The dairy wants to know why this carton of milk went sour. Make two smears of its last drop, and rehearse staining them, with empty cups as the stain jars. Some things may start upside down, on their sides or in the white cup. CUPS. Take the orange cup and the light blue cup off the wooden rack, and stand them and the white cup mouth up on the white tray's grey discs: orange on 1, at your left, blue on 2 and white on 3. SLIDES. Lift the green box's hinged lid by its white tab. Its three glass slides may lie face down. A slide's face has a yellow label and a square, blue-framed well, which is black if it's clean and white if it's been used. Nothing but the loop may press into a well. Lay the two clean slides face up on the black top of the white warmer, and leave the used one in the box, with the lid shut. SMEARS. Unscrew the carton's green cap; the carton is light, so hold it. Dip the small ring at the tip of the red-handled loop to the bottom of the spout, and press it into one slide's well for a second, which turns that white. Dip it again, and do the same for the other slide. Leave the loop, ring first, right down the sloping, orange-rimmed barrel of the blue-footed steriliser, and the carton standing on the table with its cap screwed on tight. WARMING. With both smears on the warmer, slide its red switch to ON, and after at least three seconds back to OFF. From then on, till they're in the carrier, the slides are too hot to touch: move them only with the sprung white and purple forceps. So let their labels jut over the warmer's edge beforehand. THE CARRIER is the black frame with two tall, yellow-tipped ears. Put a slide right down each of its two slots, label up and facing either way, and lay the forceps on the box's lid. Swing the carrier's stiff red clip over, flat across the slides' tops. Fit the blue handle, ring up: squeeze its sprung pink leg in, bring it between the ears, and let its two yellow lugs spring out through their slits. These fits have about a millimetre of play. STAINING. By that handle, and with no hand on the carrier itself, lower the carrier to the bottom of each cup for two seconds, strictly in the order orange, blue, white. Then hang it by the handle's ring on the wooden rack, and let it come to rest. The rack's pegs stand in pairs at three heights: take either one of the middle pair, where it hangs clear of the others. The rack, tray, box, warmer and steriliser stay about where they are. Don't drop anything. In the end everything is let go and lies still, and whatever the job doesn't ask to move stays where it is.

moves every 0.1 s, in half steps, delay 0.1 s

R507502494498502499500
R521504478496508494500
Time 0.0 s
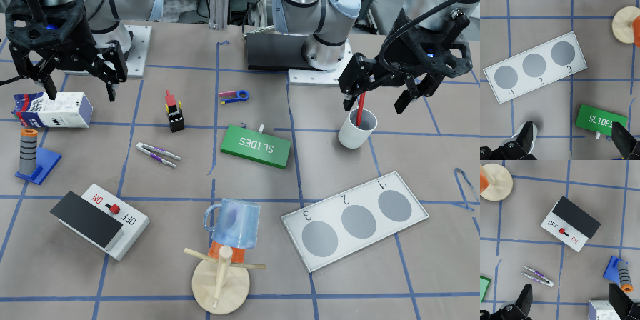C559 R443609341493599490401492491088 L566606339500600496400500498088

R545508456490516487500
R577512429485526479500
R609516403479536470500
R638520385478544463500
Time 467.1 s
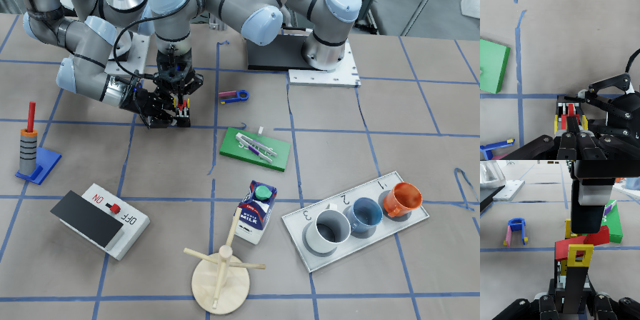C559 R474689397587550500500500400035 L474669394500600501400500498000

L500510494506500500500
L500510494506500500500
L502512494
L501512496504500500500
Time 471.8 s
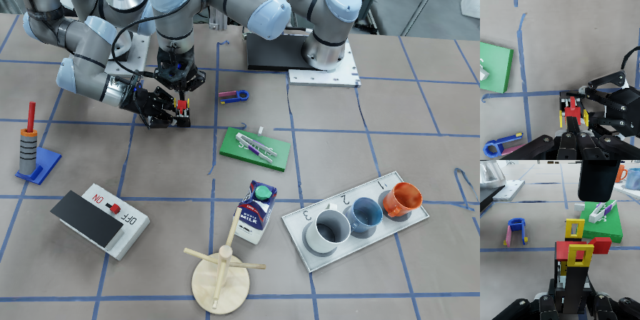C559 R474689397587550500500500400035 L477663394498600506400497508000

L554498526492554514500
L538498519494538510500
L523498511495524507500
L512498507499512504500
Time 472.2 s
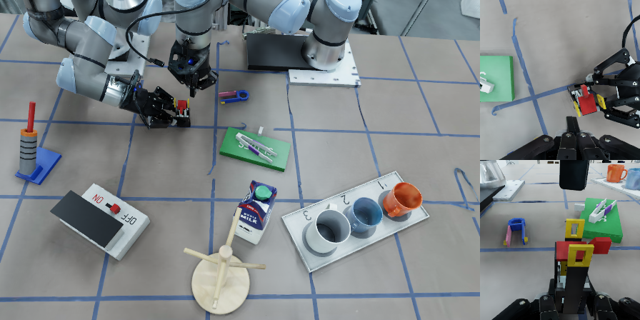C559 R474689397587550500500500400035 L483663397494600504404493527000

L506498502
hold
hold
hold
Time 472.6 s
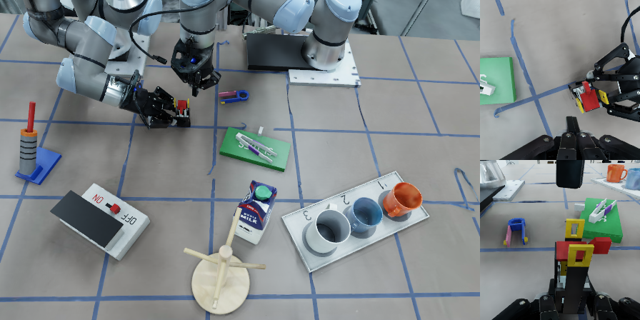C559 R474689397587550500500500400035 L484663397493600504405492531000

L501500503500502500500
L509506506499508502500
L517512511497516503500
L527520519495528507500
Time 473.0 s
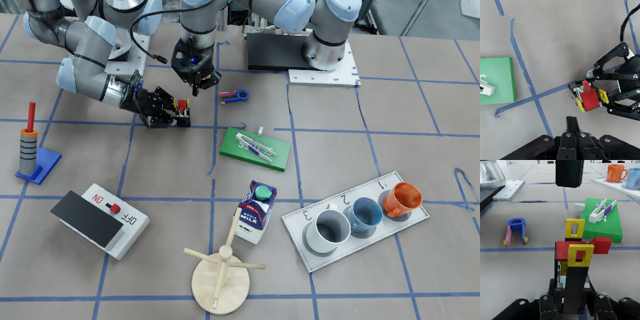C559 R474689397587550500500500400035 L484663397493600504406492532000

L539528526493538508500
L549536534491550512500
L557542542489558513500
L564548549486566514500
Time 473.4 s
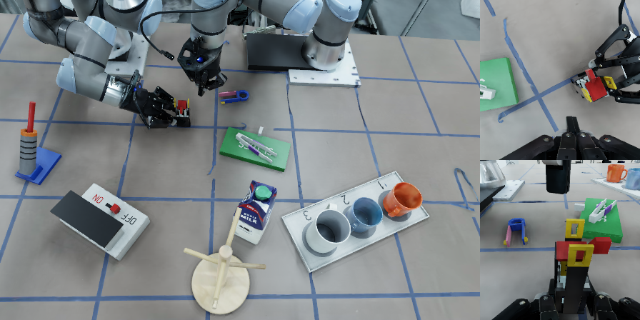C559 R474689397587550500500500400035 L489667401489599502413490549000

L568552557484572513500
L572554563481574514500
L572554567480576513500
L571552571478576513500
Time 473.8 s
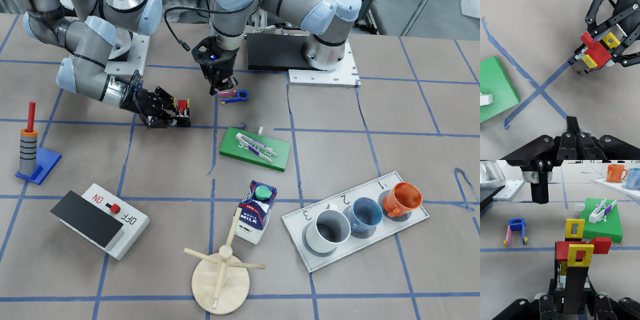C559 R474689397587550500500500400035 L496672407485599500429489570000

L566550571478574513500
L561546569477570510500
L556542565479562509500
L547536560480554507500
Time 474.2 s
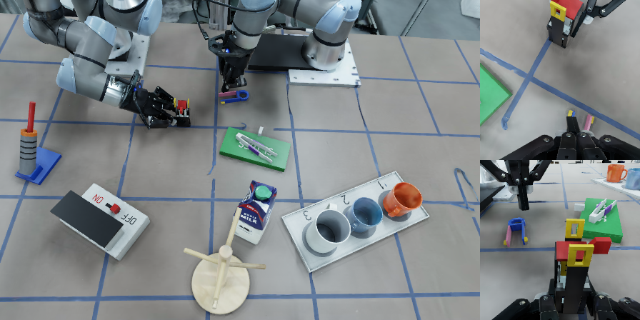C559 R474689397587550500500500400035 L505678415479598497455493589000

L538530550483544504500
L527522536488532504500
L516514524492520503500
L510508513495512502500
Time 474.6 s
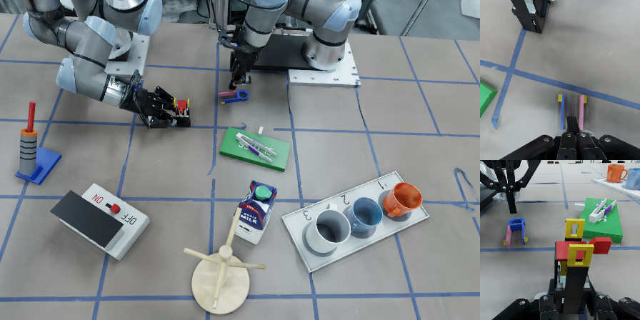C559 R474689397587550500500500400035 L510682422476597494473499596000

L504504506497506501500
hold
hold
hold
